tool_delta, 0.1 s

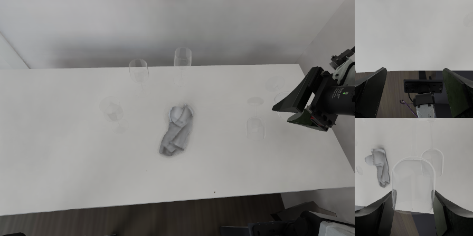R 282 402 243, -33 78 54, 82 52 -25, 55. L -371 264 198, -3 89 45, 100 0 7, 87. Camera 563, 3 88 48, 100 -4 0

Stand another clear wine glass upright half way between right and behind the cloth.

R504470498504488528459 L500500500
